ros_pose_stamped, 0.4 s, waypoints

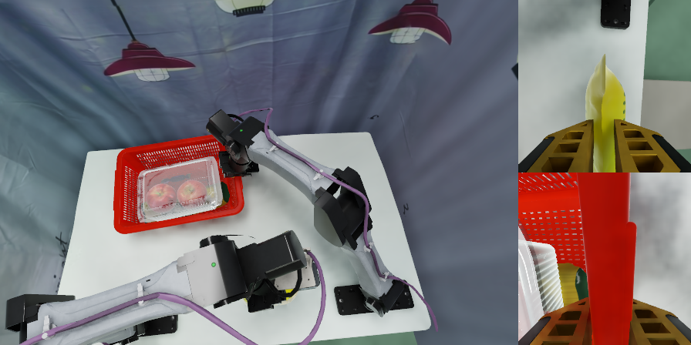R 368 31 84, 10 20 -97, 6 -98 -20, 19. L 50 -50 204, -12 -38 -92, -99 -4 15, 12. Camera 32 -19 803, 42 -3 -91, -9 -100 -1
right_pose: {position: {x: 0.3677, y: 0.0310, z: 0.0845}, orientation: {x: -0.993, y: -0.023, z: -0.053, w: 0.102}}
right_gripper: {position: 0.0189}
left_pose: {position: {x: 0.0499, y: -0.0499, z: 0.2041}, orientation: {x: 0.718, y: -0.667, z: 0.085, w: 0.183}}
left_gripper: {position: 0.0122}

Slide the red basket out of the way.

right_pose: {position: {x: 0.3913, y: 0.0344, z: 0.0822}, orientation: {x: -0.990, y: 0.017, z: -0.092, w: 0.106}}
right_gripper: {position: 0.0000}
left_gripper: {position: 0.0000}
